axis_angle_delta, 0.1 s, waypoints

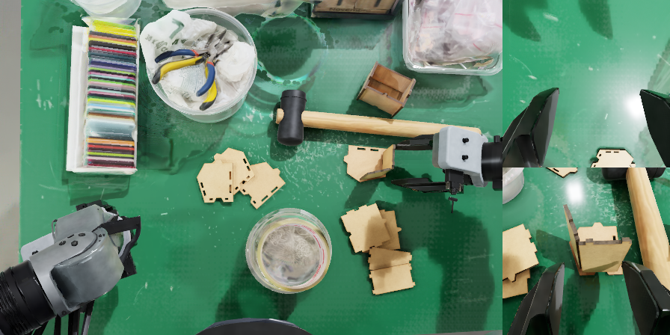R 280 -192 38, 8 83 -56, 99 -13 -5, 41. L 185 186 54, 3 9 -100, 94 33 6, 63. Camera 162 12 742, 16 0 -99, -2 -100 0

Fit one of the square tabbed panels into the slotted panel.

right rotation: 0.19 -0.95 0.24 1.0; gripper: 4.2
left position: 0.0 -0.2 0.0; rotation: 0.24 -0.84 0.49 0.1; gripper: 6.4
